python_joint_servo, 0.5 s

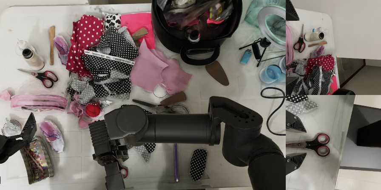R joints -49 -9 87 -89 32 -18 89, 201 100 51, -23 -4 -97, -15 99 0, 44. L joints 21 13 28 -155 -6 71 -48, 378 331 254, 80 -21 -56, -27 -96 -3, 108. Camera 224 0 1029, 18 -2 -98, -12 -99 0
right.servo_j([-0.858, -0.157, 1.511, -1.557, 0.552, -0.310, 1.555])
right.gripper.move(0.044)
left.servo_j([0.370, 0.219, 0.492, -2.698, -0.113, 1.246, -0.844])
left.gripper.move(0.108)

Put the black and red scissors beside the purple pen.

right.servo_j([-0.898, -0.158, 1.589, -1.547, 0.531, -0.285, 1.487])
right.gripper.move(0.046)
